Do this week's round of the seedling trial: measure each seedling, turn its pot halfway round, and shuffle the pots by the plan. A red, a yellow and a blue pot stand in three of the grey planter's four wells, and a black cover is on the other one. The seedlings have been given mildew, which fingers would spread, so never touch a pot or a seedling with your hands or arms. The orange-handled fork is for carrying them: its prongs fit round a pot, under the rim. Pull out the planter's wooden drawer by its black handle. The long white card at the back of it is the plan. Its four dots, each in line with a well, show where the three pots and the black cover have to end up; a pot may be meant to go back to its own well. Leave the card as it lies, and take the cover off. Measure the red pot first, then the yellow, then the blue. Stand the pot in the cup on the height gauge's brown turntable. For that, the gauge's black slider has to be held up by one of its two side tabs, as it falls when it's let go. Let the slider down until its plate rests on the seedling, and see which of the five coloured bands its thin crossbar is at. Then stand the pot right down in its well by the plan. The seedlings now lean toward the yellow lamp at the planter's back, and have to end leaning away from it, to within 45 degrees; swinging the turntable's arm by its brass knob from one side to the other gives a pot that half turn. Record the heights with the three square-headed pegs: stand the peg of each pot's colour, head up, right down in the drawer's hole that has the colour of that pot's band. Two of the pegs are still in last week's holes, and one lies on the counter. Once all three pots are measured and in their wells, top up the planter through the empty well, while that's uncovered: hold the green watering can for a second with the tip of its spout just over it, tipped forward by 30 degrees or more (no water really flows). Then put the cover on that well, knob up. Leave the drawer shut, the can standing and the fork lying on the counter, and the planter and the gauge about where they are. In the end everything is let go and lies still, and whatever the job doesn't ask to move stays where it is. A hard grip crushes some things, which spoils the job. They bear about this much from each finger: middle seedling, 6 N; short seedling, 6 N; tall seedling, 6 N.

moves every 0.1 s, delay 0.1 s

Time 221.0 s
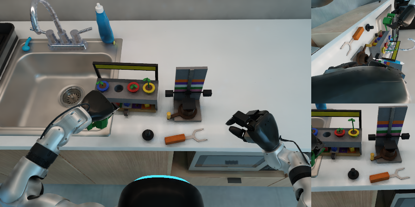C559 R548650320421554529452416526023e576627261 L450661328484599494584517551070e420628270

L495509494504521492490
L493510493504521493490
L492510493503521494490
L493511491503521494490
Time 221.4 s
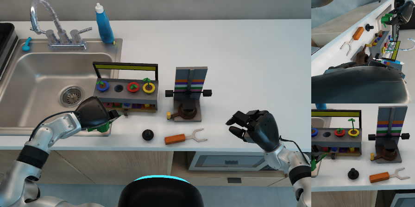C559 R548650320421554529452416526023e576627261 L449663325493600502596506528070e420628269

L493512491503521494490
L492512491503521494490
L492513492502519495490
L492513492501516496490
